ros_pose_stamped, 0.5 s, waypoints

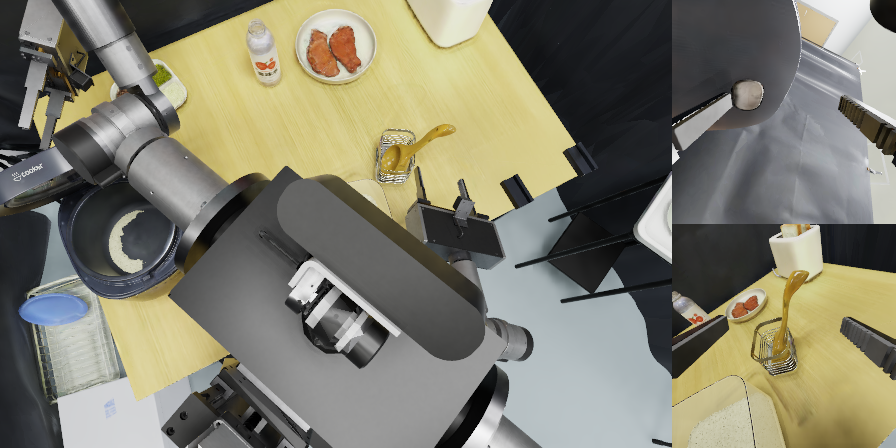R 326 16 214, 68 62 -40, 50 -79 -36, 91. L -76 505 409, -83 -56 -4, 18 -33 93, 91. Camera -1 0 973, 17 14 -97, 64 -77 0
right_pose: {position: {x: 0.3261, y: 0.0158, z: 0.2141}, orientation: {x: -0.825, y: -0.142, z: -0.461, w: 0.294}}
right_gripper: {position: 0.0912}
left_pose: {position: {x: -0.0755, y: 0.5047, z: 0.4087}, orientation: {x: 0.690, y: -0.212, z: -0.436, w: 0.537}}
left_gripper: {position: 0.0912}

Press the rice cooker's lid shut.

right_pose: {position: {x: 0.3267, y: 0.0169, z: 0.2096}, orientation: {x: -0.827, y: -0.140, z: -0.458, w: 0.294}}
right_gripper: {position: 0.0915}
left_pose: {position: {x: -0.0879, y: 0.4321, z: 0.3176}, orientation: {x: 0.738, y: -0.289, z: -0.330, w: 0.513}}
left_gripper: {position: 0.0920}
